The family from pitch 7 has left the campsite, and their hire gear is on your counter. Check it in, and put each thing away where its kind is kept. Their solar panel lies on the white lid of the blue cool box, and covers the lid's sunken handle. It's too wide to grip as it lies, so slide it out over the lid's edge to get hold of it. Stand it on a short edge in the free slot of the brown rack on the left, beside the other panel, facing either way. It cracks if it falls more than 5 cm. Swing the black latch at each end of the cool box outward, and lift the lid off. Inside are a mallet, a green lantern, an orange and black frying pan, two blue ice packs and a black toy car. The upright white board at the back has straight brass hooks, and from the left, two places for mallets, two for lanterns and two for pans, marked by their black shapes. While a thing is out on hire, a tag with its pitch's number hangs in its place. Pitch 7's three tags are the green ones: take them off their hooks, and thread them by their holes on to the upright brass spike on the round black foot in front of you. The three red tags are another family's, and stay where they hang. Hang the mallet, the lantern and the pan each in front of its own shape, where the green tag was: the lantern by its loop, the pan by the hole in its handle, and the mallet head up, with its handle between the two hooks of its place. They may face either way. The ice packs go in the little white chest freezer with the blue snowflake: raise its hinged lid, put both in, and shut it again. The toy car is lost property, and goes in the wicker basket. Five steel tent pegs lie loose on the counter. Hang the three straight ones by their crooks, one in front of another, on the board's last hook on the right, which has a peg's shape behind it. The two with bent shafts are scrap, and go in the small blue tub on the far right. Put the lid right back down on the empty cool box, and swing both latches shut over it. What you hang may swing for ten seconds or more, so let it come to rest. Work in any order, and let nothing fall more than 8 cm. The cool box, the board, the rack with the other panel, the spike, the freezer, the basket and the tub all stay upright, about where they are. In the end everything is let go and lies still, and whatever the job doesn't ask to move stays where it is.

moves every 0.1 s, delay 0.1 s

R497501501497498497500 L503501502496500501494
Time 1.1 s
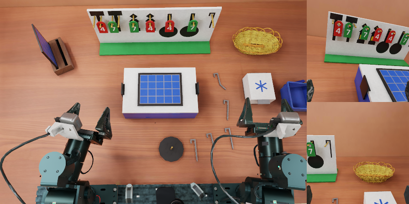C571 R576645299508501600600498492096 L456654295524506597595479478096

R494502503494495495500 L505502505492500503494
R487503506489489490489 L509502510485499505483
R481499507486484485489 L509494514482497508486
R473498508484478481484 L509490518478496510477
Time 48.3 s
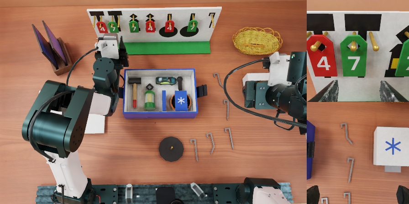C571 R573648309501588547600497503080 L465668361502508600600501498045

L500503505
L500502503
hold
hold
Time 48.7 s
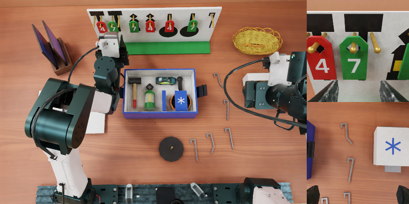C571 R573648309501588547600497503080 L465668363501507600600502499045

hold
hold
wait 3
L499499503
L499498506
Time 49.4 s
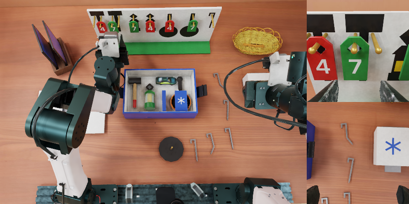C571 R573648309501588547600497503080 L465668363501507600600502499045

L499498507
L499501505
L498503502
L498504501
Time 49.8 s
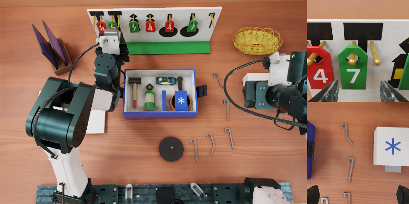C571 R573648309501588547600497503080 L465666365501505600600502499045

L498504501
L497504501
L497504500
L498503500
hold
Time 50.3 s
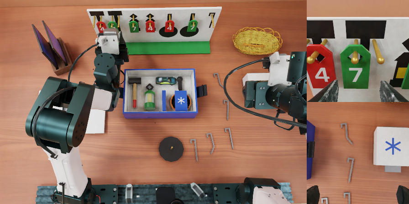C571 R573648309501588547600497503080 L465667365500506600600502500045

hold
hold
hold
L501501504
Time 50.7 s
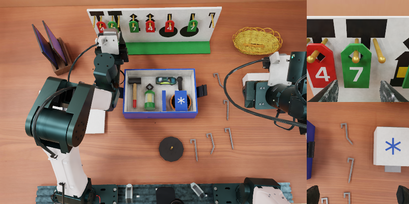C571 R573648309501588547600497503080 L465667365500507600600502500045

L500501508
L500500510
L500498507
L500498507
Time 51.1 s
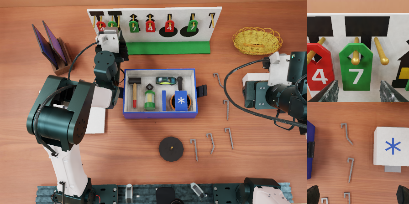C571 R573648309501588547600497503080 L465668367500508600600502499045

L501498508
L500498509
L500498509
L500498506
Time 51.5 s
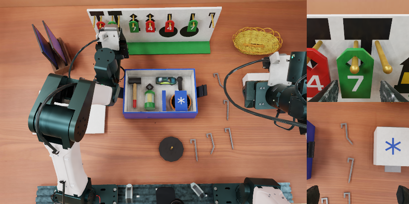C571 R573648309501588547600497503080 L465668369500508600600502499045

L500498503
L501498501
L501498501
L501498501
L501498501
L500498501
hold
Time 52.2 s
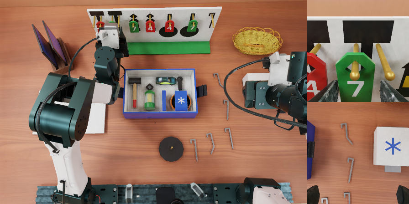C571 R573648309501588547600497503080 L465668370501507600600502499045

L499499500501499500485
L498500500501499500485
L498500500500500500463
L498499500500500500469
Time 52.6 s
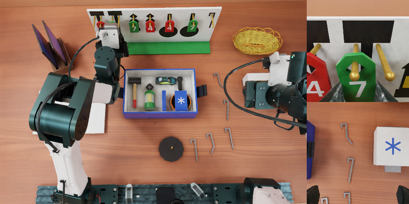C571 R573648309501588547600497503080 L464668371500507600600502500031

L500499500501500500472
L500499500501500500472
L499499500500500500472
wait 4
L501498497
L502496493
L502496490
L502495487
L502494484
L501493483
